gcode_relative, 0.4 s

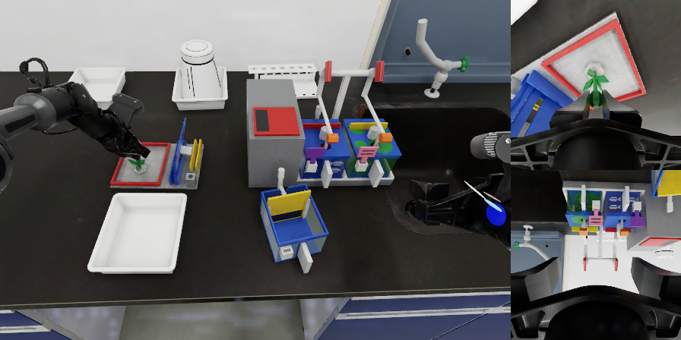R 253 -289 277, 84 3 -55, -5 100 -1, 84. L 525 273 69, 33 -19 -92, 51 86 0, 15. Camera 2 -3 604, 66 -3 -75, -2 -100 3

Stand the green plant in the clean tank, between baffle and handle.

T1 G91 G1 X0.0 Y0.0 Z0.0 A0.0 B0.0 C0.0 S83.6
T2 G91 G1 X-37.3 Y-31.3 Z32.8 A1.4 B4.6 C-2.4 S0.0
